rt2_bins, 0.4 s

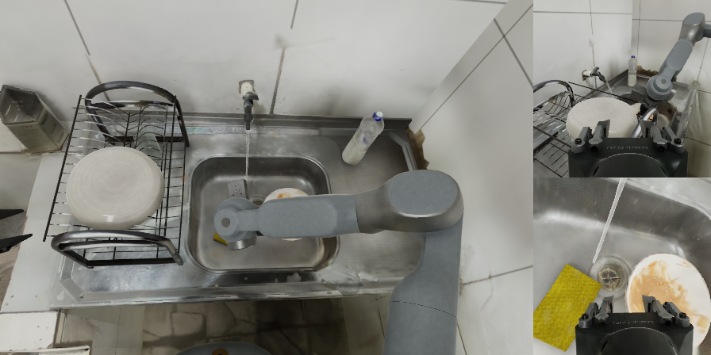R 495 -123 -35, 38 -32 -87, 4 -93 36, 43. L 345 317 321, 45 -81 -37, -87 -48 1, 46. Camera 147 -1 864, 46 -14 -88, -6 -99 12

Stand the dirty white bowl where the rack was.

0 129 126 122 128 128 128 255 128 128 128 128 128 128 136
